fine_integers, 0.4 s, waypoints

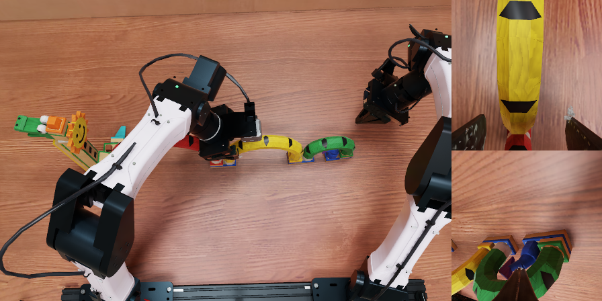R 375 -279 110, -7 46 -89, -34 -85 -41, 0. L 313 12 129, -3 -47 -88, -100 -2 5, 55. Camera 19 24 908, 34 1 -94, -2 -100 -1
37460,-27919,10980,-26412,4425,1992,0,31280,1198,12936,19684,-19007,4333,5473

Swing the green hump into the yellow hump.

36289,-27065,7986,-26470,4679,2934,0,31796,941,15179,19436,-19172,5184,5514
